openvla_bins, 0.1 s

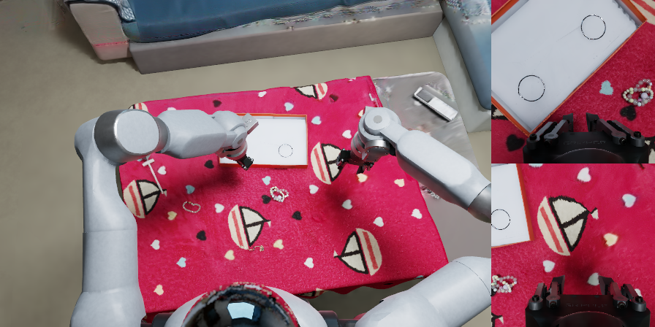R 306 20 1187, 2 34 94, 98 18 -8, 49. L -2 9 1285, 16 31 94, 71 62 -33, 19. Camera 1292, -2 -34 -94

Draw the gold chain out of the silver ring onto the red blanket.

128 128 128 128 128 128 124 128 138 125 130 132 141 48
